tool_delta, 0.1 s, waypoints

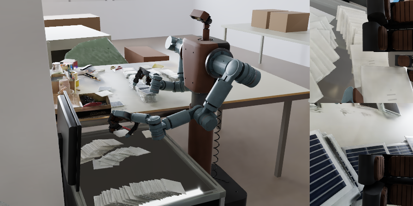R -116 682 2260, -53 83 -17, -16 -29 -94, 145, tips -79 -43 124, -125 -204 91, -100 -217 86, -14 -81 62, 5 -92 52. L -186 783 1660, -23 90 -37, -89 -4 45, 78, tips -70 66 112, -97 172 112, -61 156 114, -12 83 61, 8 92 53. Camera 838, 0 34 94, 100 0 0

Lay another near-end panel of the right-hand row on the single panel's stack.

R500500500500500500501m500500500l500500500 L481488490498498506495t500500500i500500500m500500500r500500500l500500500
